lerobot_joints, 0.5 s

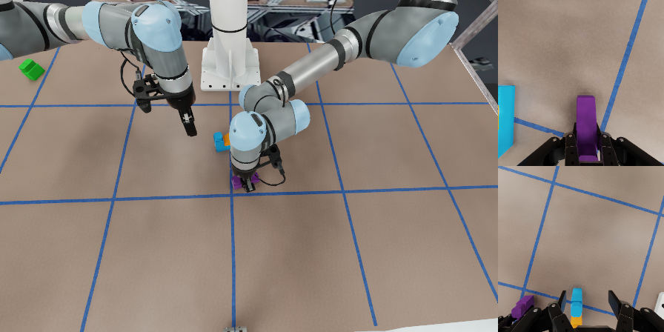R joints 33 -53 107 -105 112 140, 410 -130 153, -1 -1 -100, -97 -26 1, 76. L joints -36 -148 -61 -101 -115 -171, 559 32 34, 0 0 -100, 96 28 0, 32. Camera 805 4 703, -41 7 -91, 6 100 5
{"right_j1.pos": 32.9, "right_j2.pos": -53.1, "right_j3.pos": 107.3, "right_j4.pos": -104.8, "right_j5.pos": 111.8, "right_j6.pos": 140.2, "right_grip.pos": 86, "left_j1.pos": -36.4, "left_j2.pos": -148.2, "left_j3.pos": -61.0, "left_j4.pos": -101.3, "left_j5.pos": -114.7, "left_j6.pos": -171.4, "left_grip.pos": 36}

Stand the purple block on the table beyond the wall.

{"right_j1.pos": 32.9, "right_j2.pos": -53.1, "right_j3.pos": 107.3, "right_j4.pos": -104.8, "right_j5.pos": 111.8, "right_j6.pos": 140.2, "right_grip.pos": 87, "left_j1.pos": -35.9, "left_j2.pos": -149.0, "left_j3.pos": -59.9, "left_j4.pos": -101.8, "left_j5.pos": -114.4, "left_j6.pos": -171.9, "left_grip.pos": 17}
